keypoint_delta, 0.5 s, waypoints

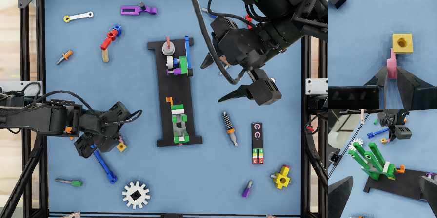R 94 443 50, -62 61 -50, -39 31 87, 80. L -176 672 -100, 34 85 -39, -73 -2 -68, 11. Camera 697, -3 100 -2, 100 3 0

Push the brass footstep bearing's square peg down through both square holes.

R500500500500501500500501500 L501454500506501508491501493
